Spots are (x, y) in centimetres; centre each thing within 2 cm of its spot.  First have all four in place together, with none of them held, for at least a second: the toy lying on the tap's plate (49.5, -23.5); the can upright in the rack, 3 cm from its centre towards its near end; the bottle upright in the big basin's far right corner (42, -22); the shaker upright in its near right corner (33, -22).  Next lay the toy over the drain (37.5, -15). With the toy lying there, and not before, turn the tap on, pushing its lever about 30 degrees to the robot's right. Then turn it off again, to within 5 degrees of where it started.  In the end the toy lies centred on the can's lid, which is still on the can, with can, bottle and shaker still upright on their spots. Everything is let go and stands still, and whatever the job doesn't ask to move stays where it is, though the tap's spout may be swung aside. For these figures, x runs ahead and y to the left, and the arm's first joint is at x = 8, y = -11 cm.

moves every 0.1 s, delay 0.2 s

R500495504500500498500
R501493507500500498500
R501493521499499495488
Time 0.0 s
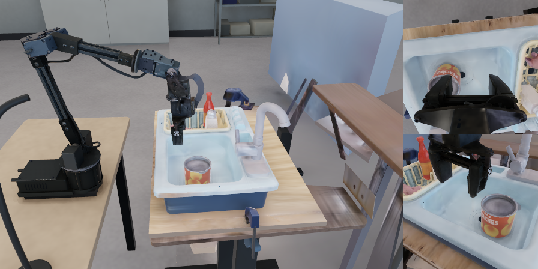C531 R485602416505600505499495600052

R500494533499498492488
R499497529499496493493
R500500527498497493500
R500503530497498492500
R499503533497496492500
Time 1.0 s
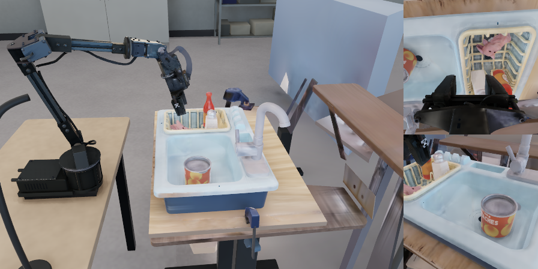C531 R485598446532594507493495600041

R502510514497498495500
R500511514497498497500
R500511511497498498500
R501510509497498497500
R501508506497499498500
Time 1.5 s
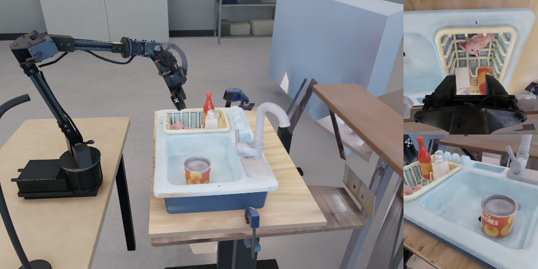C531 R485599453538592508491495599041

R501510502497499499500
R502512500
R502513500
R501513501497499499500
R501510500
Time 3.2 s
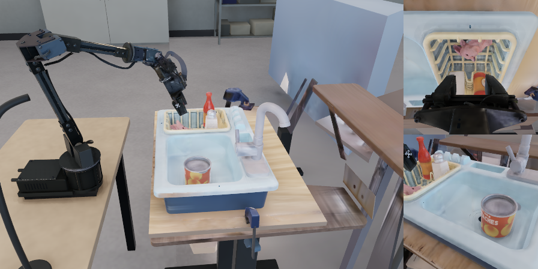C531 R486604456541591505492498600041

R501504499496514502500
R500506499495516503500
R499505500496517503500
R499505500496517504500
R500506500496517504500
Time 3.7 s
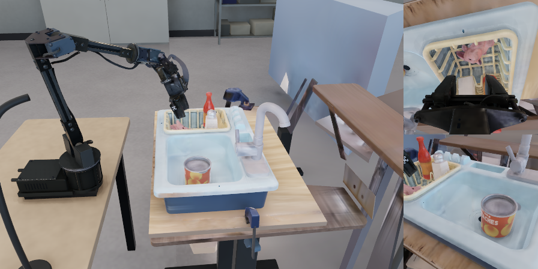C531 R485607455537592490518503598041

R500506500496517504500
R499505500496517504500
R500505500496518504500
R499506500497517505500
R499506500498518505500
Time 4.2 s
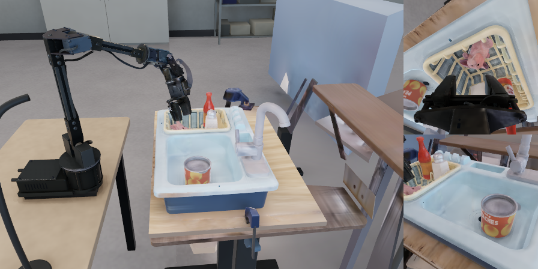C531 R485610454526593476545511589041

R498506501498519506500
R497510501499516506500
R497514502501513505500
R496518502502508504500
R496520502503504504500
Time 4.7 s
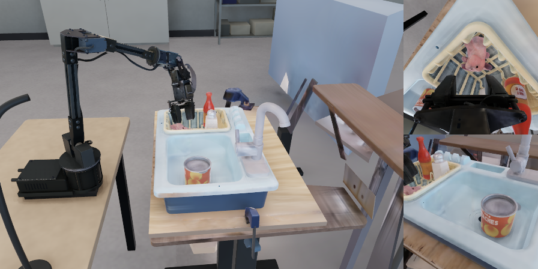C531 R486613454516592464565518574041

R496518502503503504500
R495514501503504504500
R495508502503504503460
R496504502503503503460
R496503501503503503474
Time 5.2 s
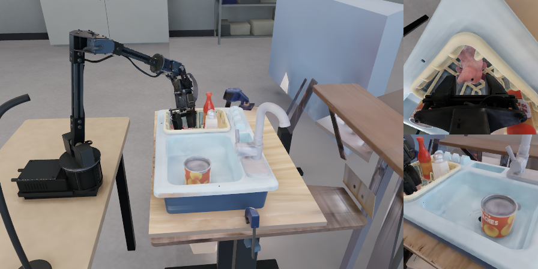C531 R487620454514592463567519572034

R496503502503503503480
R496502502503503503481
R496502502503503503481
R497495501502503502490
R498487501
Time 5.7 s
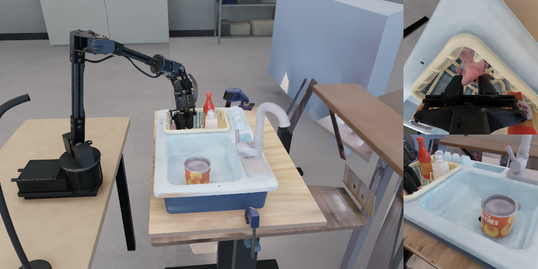C531 R486620455513592464568519571020

R499474501
R499465501
R500467502
R499475502
R499486501
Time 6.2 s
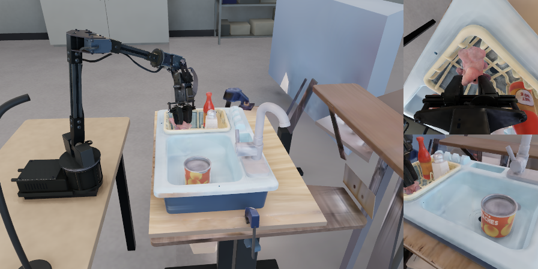C531 R485613454509592462569522569020

R499493502
R499495501
R498496501
R498496501
R499496501
R499497501
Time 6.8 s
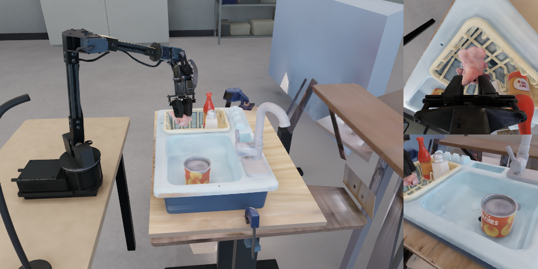C531 R485609454509592463569521569020

R499498500
hold
hold
hold
hold
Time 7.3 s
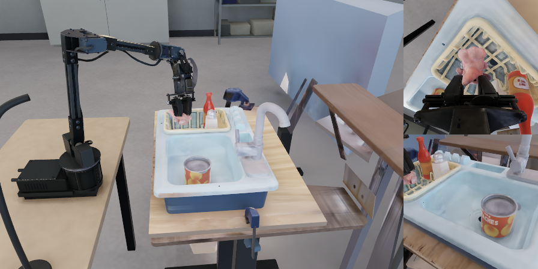C531 R485608454509593464569520569019

R500496499500497500490
R501491498500494500490
R504488491500489500490
R507487484500484499490
R510490476500483498490
R513493472499482497490
R513496470498482498490
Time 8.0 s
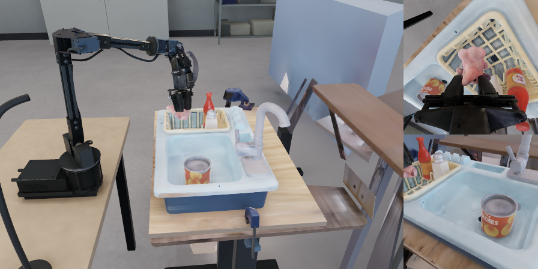C531 R486603452513594468554520582019

R513497469498482497490
R513497468498483497490
R513498467497482497490
R513500467498482497490
R512500468498483497490
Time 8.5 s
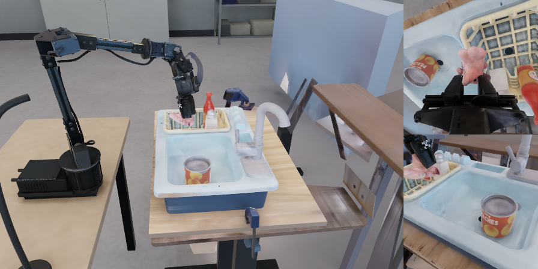C531 R491602439523594477521519596019

R512501469498483498490
R511502470499483499490
R510503471501484499490
R509503471500484499490
R510503471500484499490
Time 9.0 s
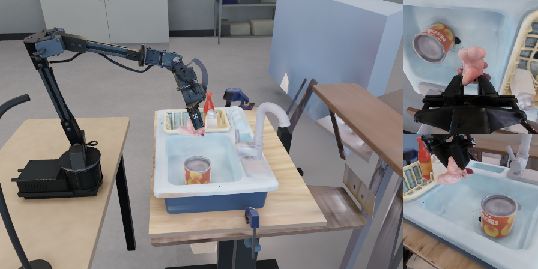C531 R497602425534593484485522596019

R510503471500484500490
R511503471500485500490
R513503471501485499490
R514504472501484500490
R514505471500484500490
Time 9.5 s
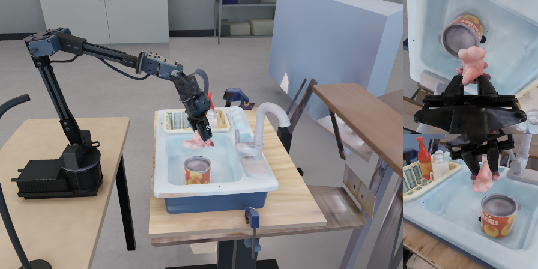C531 R501601413537593496452523585019

R515504473500484501490
R515504474500485502490
R518504475500484501490
R519504477501483501490
R522504483501483502490
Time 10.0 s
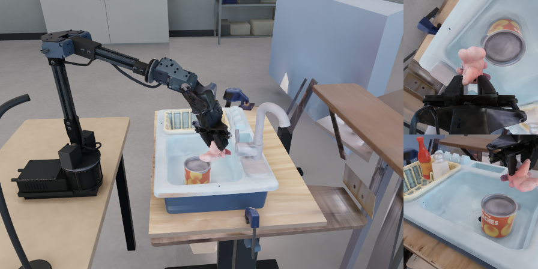C531 R509601401538592508426525563019

R524502487500483502490
R525502494500483501490
R523502498501485501490
R517503499501490502490
R514505500500492502490
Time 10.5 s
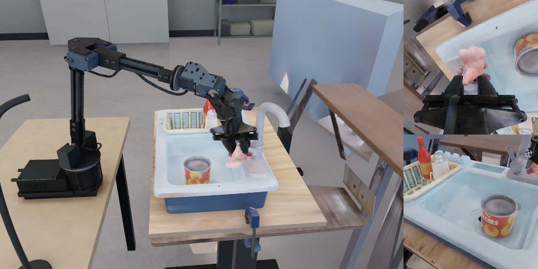C531 R521599395533593519410525535019

R512506501500491501490
R511506501500492501490
R509506501500494502490
R508506500501495501490
R506509501501495501490
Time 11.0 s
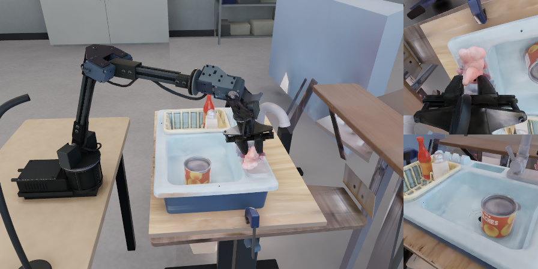C531 R527598394528593523405524520019

R505511501500496502490
R504511501500496502490
R502509501
R501506501
R501505502
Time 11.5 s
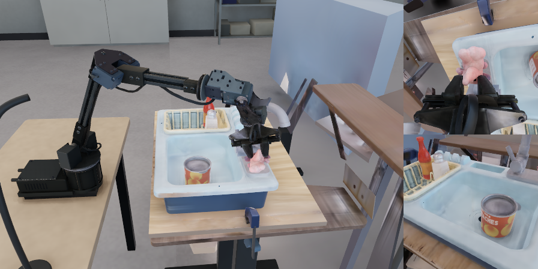C531 R529600394527593525404524514019

R501505502
R500505502
R500505502
R500503502
R500503501
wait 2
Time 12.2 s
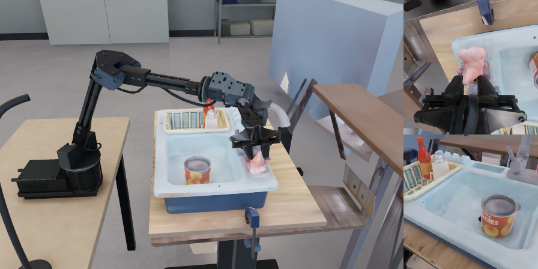C531 R529601395526593526404523514019

hold
R500503503
R500506506
R500506508
R501504506
R500504504
R500506502
R500506502
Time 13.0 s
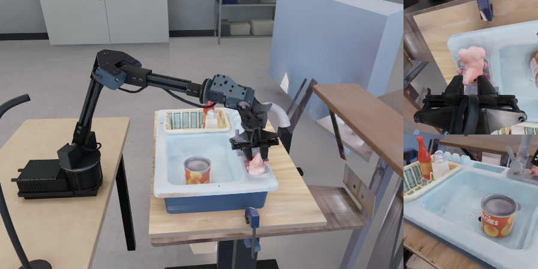C531 R529604397524593526403522513019

R500505503
R500502503500500499517
R501501502500500499517
R500501502500500500514
hold
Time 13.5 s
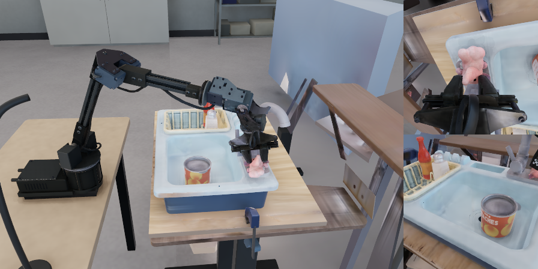C531 R529606397525593526403522513026

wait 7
R499492498
R497484496
R495473494499503500500
R493464491498506500500
R490468494497512502493
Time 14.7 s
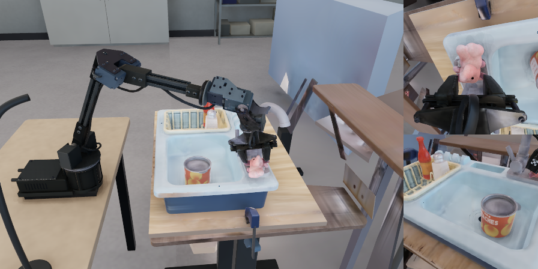C531 R529605398523593527403521513035

R487476498495517503493
R482489501494518505500
R478496500492518505500
R478501502492517506500
R478501503493517506500
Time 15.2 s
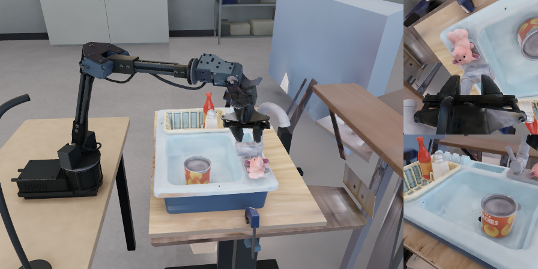C531 R524594400526594522409516538029

R479502502493517505500
R479503501493517505500
R479503501493516506500
R479504501493516506500
R479504502494517506500
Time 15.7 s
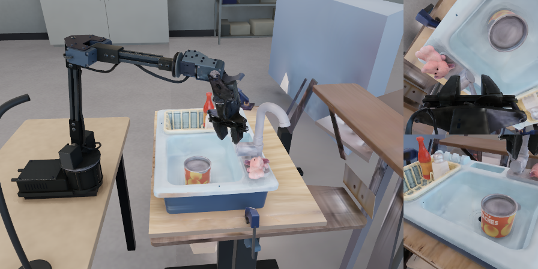C531 R514597404520597511425508566029

R480504502495517506500
R480504501495516506500
R479505501495516506500
R479506501495516506500
R481506500496515506500
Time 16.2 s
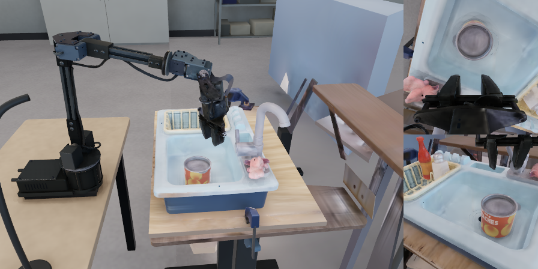C531 R504600408512599505450501587029

R488503497495509504500
R490503496495507503500
R490504496496508503500
R491503496496507503500
R492503495496506503500
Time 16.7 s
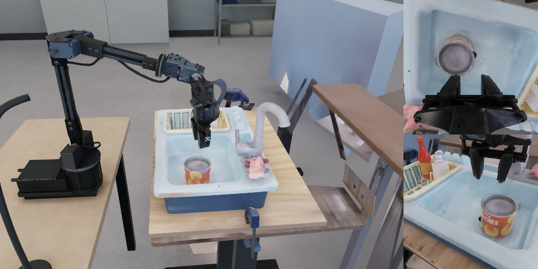C531 R497604411504600505472497596029

R494501495496503501500
R496502494495501501500
R497503494496501501500
R498505494496502501500
R498504494495502501500
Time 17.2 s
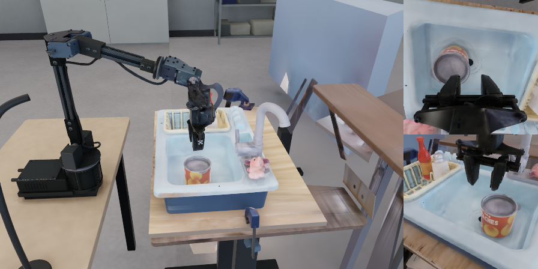C531 R495606411502600505479495598029

R499503494496500501500
R500501493496499500500
R499500493495499500500
R499499494496499500500
R499499493496499501500
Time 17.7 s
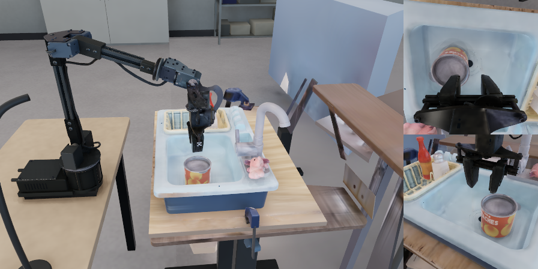C531 R495607411502600505481495598029

R499500493495500501500
R500500495496500500500
R500499497
R500499498
hold
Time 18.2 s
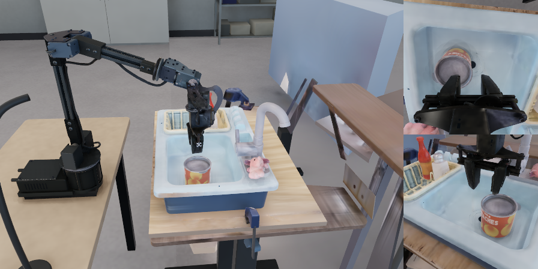C531 R495607410501600502481498598029

hold
hold
hold
R500508500
R500516500
R499520501
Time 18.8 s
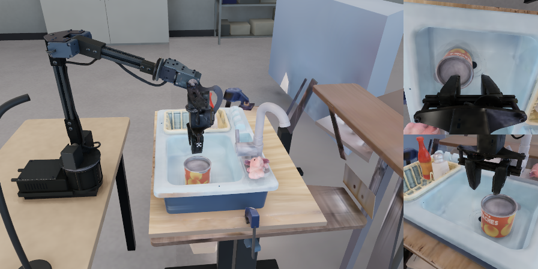C531 R495607410502600501481499598029

R499520501
R498517500
R498512500
R499507500501500501472
R500504500501500501472
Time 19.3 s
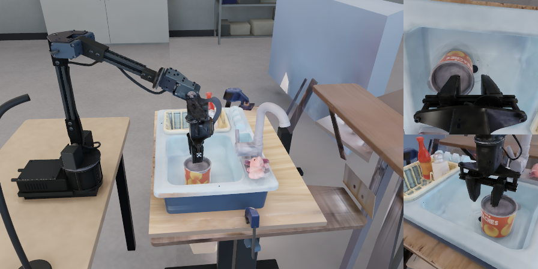C531 R495614410503600501481500598029

R500502500500499501485
R500502500500500501494
R499503500500500501495
R499503500500499501495
R500495500
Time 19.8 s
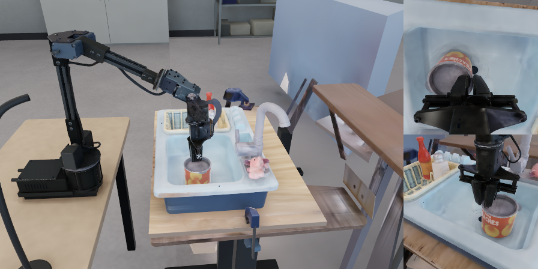C531 R495615410503600501481500598007

R500487500
R499474500
R501464500
R501468500
R502472500500500497495
R500484500
R500492500
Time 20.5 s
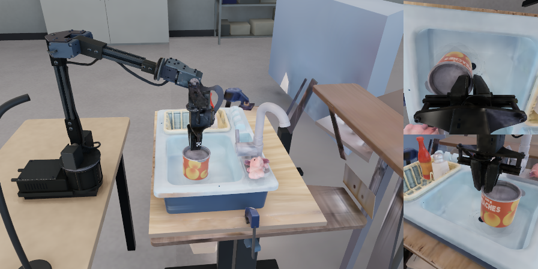C531 R494605410499600501481498598006

R500495500
R499495500
R499495500
R499495500
R500496500
R500498500
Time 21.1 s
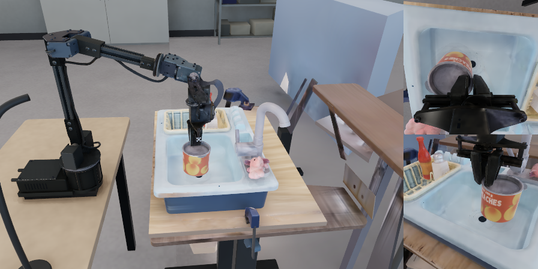C531 R494603410500600501481499598006

hold
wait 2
R498494504
R497488508
R494486520
R491486531
